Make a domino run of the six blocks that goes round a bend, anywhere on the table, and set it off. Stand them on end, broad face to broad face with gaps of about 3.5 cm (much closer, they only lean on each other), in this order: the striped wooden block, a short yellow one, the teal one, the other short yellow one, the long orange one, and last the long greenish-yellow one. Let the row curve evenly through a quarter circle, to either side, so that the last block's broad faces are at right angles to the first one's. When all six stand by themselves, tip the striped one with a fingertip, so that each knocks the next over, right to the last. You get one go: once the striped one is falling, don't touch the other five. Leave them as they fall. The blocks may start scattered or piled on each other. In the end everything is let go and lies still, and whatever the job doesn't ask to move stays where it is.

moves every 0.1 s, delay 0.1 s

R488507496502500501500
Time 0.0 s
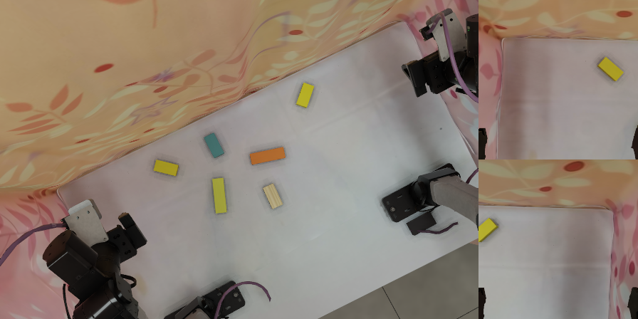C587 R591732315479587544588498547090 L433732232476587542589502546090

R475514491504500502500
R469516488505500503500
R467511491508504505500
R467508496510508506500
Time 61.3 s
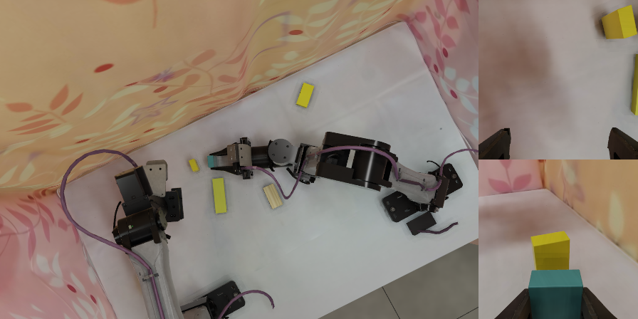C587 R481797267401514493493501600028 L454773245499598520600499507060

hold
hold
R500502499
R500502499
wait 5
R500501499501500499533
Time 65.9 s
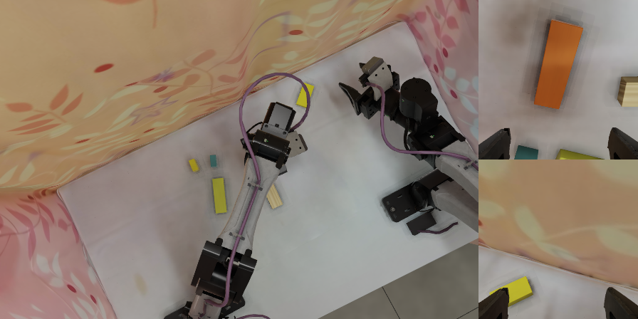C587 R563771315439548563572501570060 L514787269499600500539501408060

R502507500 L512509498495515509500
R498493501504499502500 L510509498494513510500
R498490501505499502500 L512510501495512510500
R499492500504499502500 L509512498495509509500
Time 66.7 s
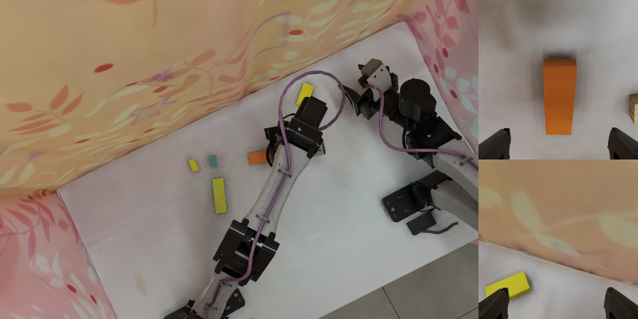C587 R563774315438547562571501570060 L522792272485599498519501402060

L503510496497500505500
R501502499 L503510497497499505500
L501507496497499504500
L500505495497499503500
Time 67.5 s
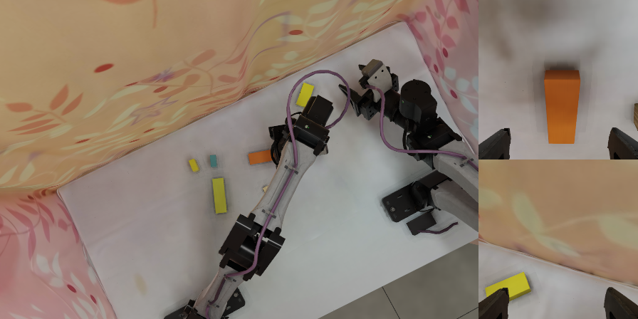C587 R563774315438547563571500570060 L523794272481598497518500402060

L499503495498499502500
L499503496
L500502498
L500500499
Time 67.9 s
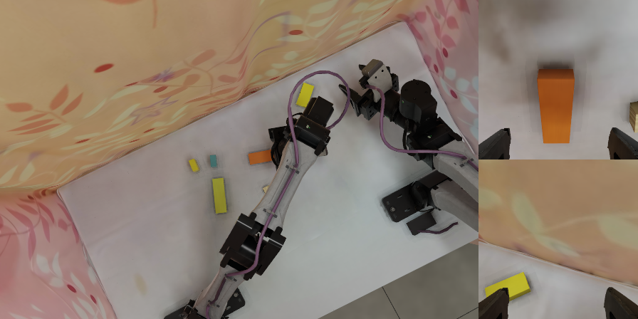C587 R563774315438547563571500570060 L523795271480598495519499402060

hold
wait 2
L498509502
L497517503500501500500
L497519503
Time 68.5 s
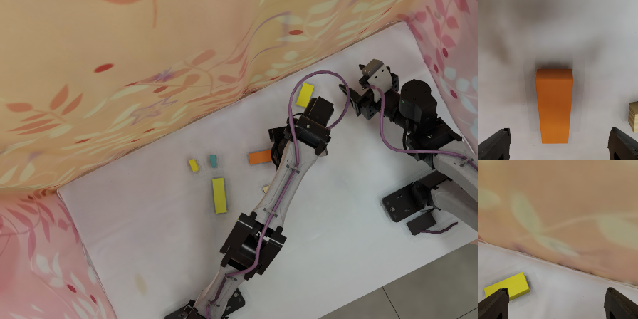C587 R563774315438547563571500570060 L523796271480598495519499402060

L497522503500502500500
L498521503
L498520503
L498518504501502499500
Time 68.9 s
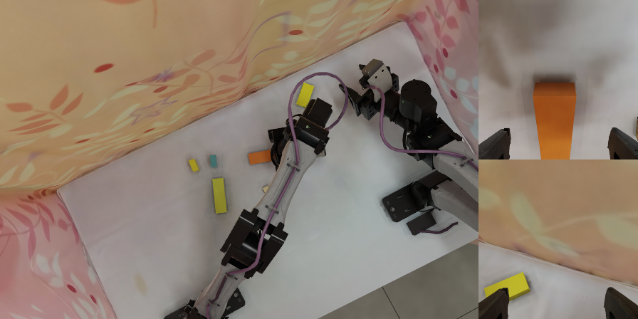C587 R563774315438547563571500570060 L523801271479598495519499402060

L498516503
L498515502
L498515501
L497516500
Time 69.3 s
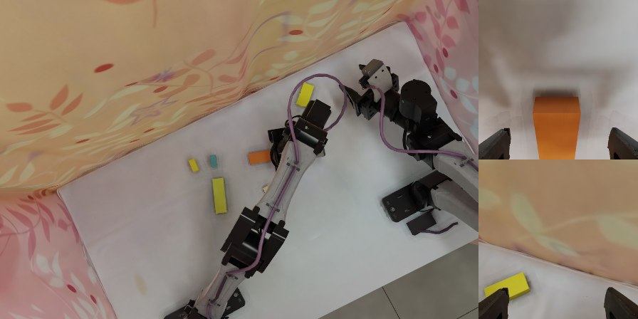C587 R563774315438547563571500570060 L523804272480598496518500402060

L497513500
L498510500
L498507501
L498507501
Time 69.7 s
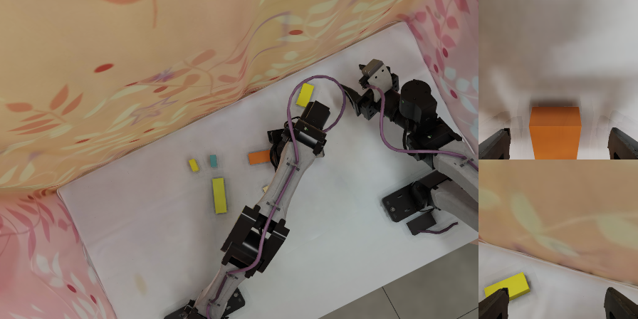C587 R563774315438547563571500570060 L523806272480598496518500402060

L497506500
L497506500
L497505500
L498504500
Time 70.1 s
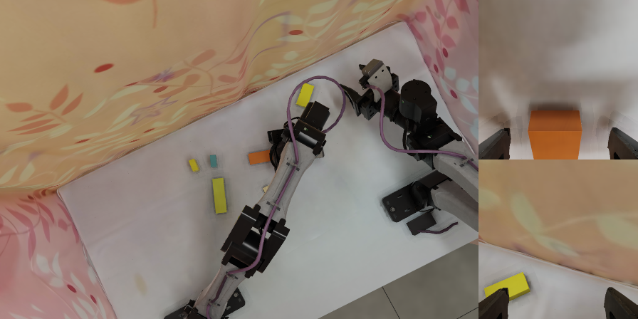C587 R563774315438547563571500570060 L523807271480598496517500401060

L498502501
L498501501
hold
hold
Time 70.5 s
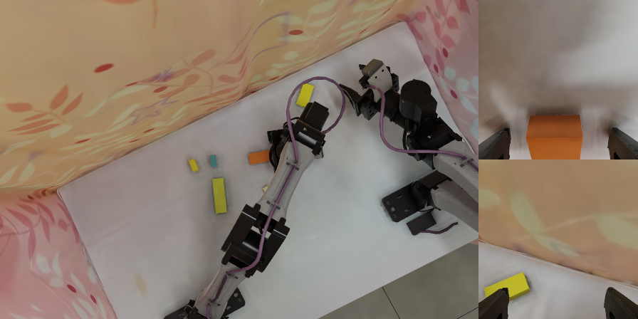C587 R563774315438547563571500570060 L523807271480598496516499401060

hold
hold
hold
R502502495496499495500 L500499500499500500460
R504504490492499491500 L500499500499500500460
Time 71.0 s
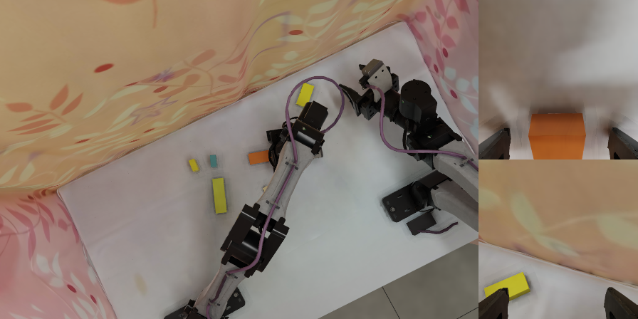C587 R564774315438548562571501570060 L523808272480598496517499401043

R504506487489494487500 L501499500499500500473
R503507485487489485500 L501499499499500500488
R502512483487482484500 L501499499500500500489
R501516480487478485500 L501499499500500500489
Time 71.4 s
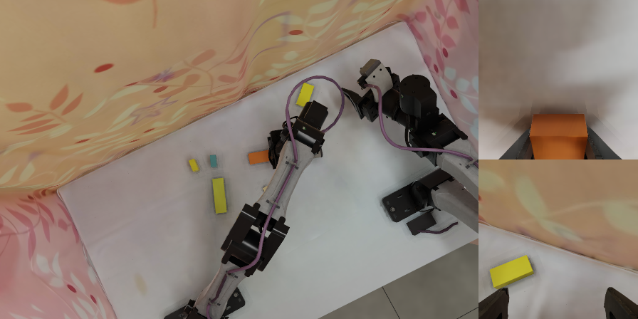C587 R565774313441559556568500573060 L522808272479598496516499401028

R501517479488475486500
R499514478489474487500
R498509480491474488500
R498507482492475489500
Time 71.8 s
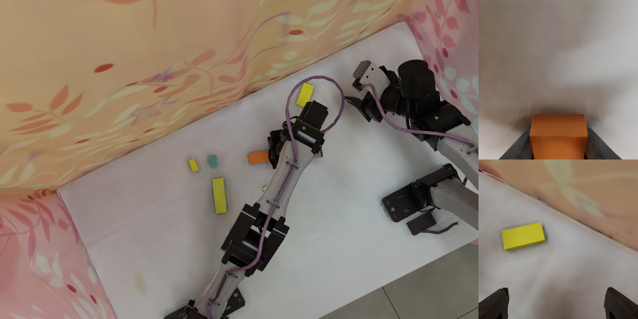C587 R565778309442574535551499586060 L522808272479598496516499401028

R498507484493477490500 L499484499
R498507485494479490500 L498469499
R498506487495482492500 L497461499
R498505488495483492500 L491454498501496499490
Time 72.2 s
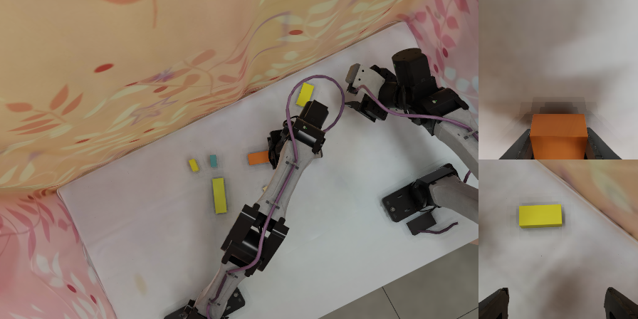C587 R565779307445581521535499594060 L522804271478597494516498401028

R498505489495483492500 L483449495501493499490
R497505489495484493500 L480448495502491499490
R496506488496482492500 L473449495503484499490
R496507488496481490500 L469454492503479499490
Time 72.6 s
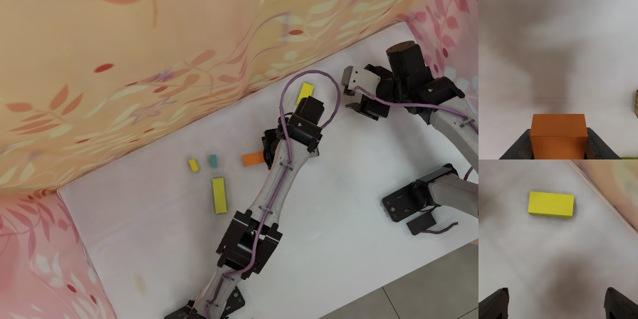C587 R565780306449585512522499598060 L516794270478597492523497403028

R497506490496484492500 L474465492503482499490
R498507491497485491500 L470471491503481498490
R499507490497485490500 L467476489503481498490
R498507491497485491500 L468479490503483498490
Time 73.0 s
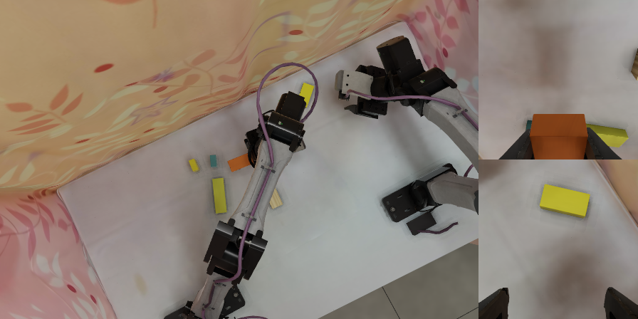C587 R564781305453588506510498600060 L508788269479597489538498408028

R497507492497484490500 L464479494506482495490
R498509491498483489500 L463480495508483493490
R498508491498485490500 L473483498508486492490
R499508491498484489500 L478484502513488488490
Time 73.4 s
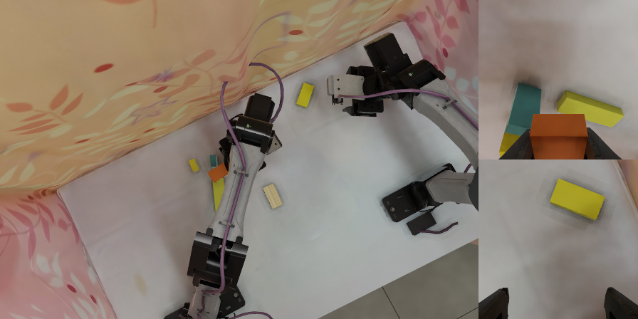C587 R561783304462592500494498600060 L493784265484598486556497417027

R500509491498483487500 L483486504518490483490
R497510492499480486500 L483487502521494479490
R497511491500479485500 L482484508524497477490
R498511492500479485500 L484484512526502476490
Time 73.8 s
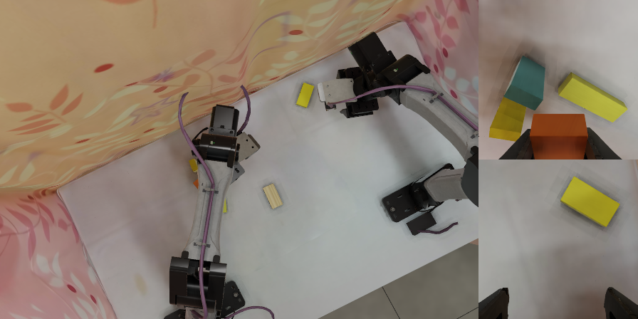C587 R559785304470595497480497598060 L486783262498600493564496423027

R499511493501479485500 L487485512526505476490
R498511494501479485500 L488486511526506476490
R498511493502478485500 L488485511527506477490
R498510494502478485500 L489484510527506477490
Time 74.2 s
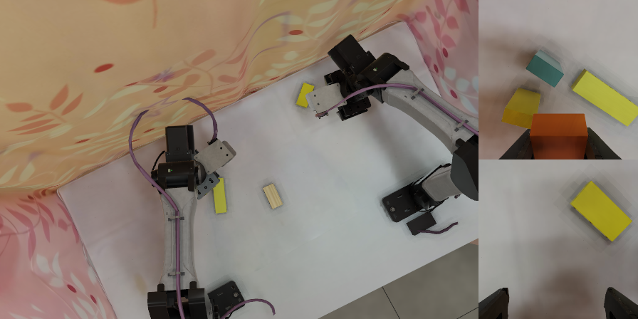C587 R556788304484599497458496591060 L476782260522597512565495424027

R498510495503478485500 L489483509528506478490
R498510496504479485500 L490483509528506478490
R498510497504479485500 L490483508529505479490
R498510497505479485500 L491482509529505479490
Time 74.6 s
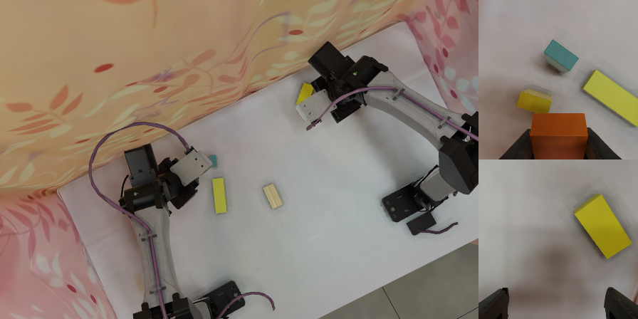C587 R552790303495600502441495580060 L470782258541587528565494424027

R498509499505479485500 L492482508529505479490
R497509499506478485500 L493481508529505480490
R497509501507478486500 L494484507529505480490
R497509501507478486500 L495488506528504479490
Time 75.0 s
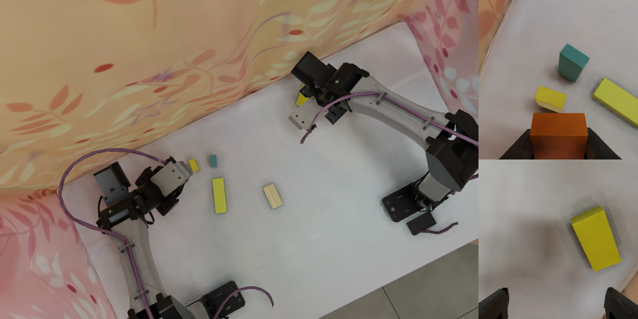C587 R549792304504599511426496567060 L464780258556570545565497424027

R495509503508478487500 L495491504527504479490
R493508505509478489500 L496491503527503479490
R492507505510478490500 L497490503527503479490
R492508505509479490500 L498492503526502479490
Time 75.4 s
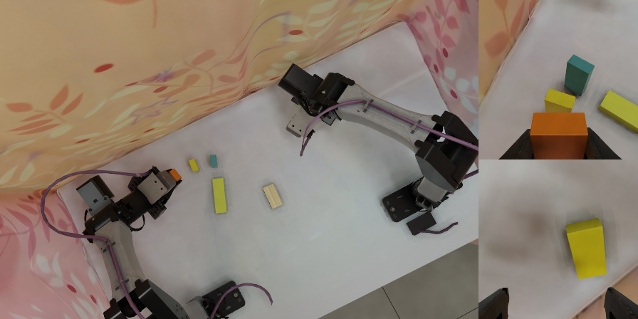C587 R546793304508598520415496552060 L461782258567551554565496424027

R493511503508479490500 L497495502525501480490
R499512501505485490500 L499492502520500486490
R501512500502490491500 L500491502515500491490
R503512500500494492500 L500490503512499495490
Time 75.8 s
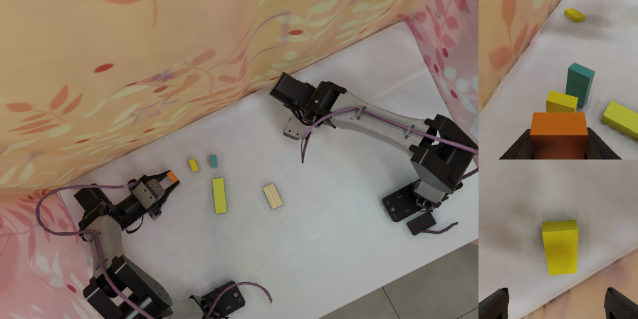C587 R541793306506595531407494537060 L460786257574531560564497423027

R502513499498496493500 L499494502509499495490
R500511499498497494500 L498498502506499495490
R498508499498497495500 L498500502506499496490
R497507500498497495500 L498499502506499496490
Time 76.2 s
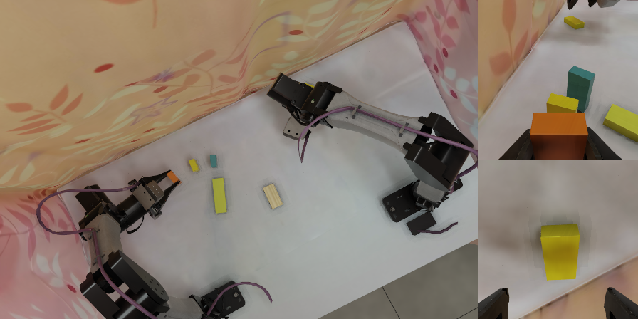C587 R541795307508595531407496536060 L460787257575527560563497423028

R497507499498497495500 L497498502506498496490
R499507498498498495500 L497495502506498497490
R502507496498498495500 L497493503505498497490
R503506496498498495500 L498491503506499498490
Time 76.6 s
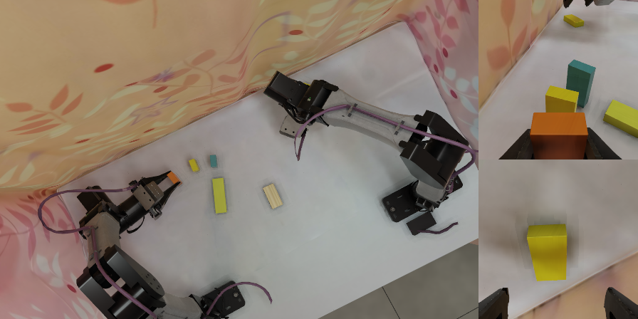C587 R539795308508595531407496535060 L460789257575526561563496423028

R503506495498498495500 L498491503506499498490
R503506496498498495500 L498491503505499498490
R503506496498498495500 L499491503505498497490
R505505496498498495500 L499493502504499497490
